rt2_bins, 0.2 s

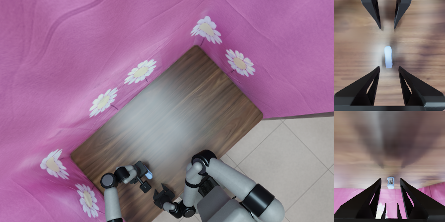R 216 171 42, 52 -1 -85, 1 100 -1, 45. L 347 177 103, -37 0 -93, 0 100 0, 45. Camera 447 -86 1205, 5 -5 -100, -67 -75 0

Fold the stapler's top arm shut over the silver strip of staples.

0 128 128 128 128 128 128 124 128 128 128 128 128 128 124
